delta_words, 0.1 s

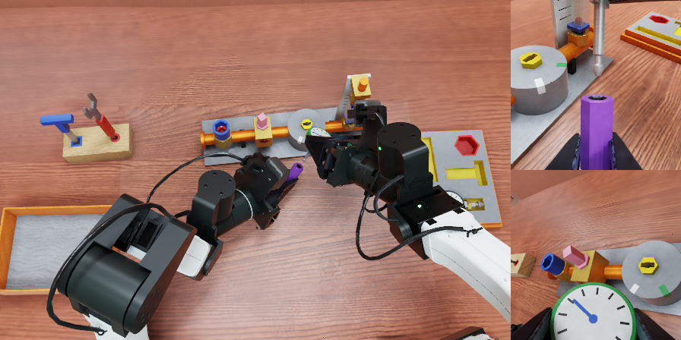R 97 750 325, -59 49 64, 78 56 29, 47. L 42 828 288, 77 34 54, 60 -6 -80, 17. Camera 896, -2 94 35, 100 2 0

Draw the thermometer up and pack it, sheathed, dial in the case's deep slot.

R right 0 close 46 L right 2 up 2 away 2 tipaway 0 close 17
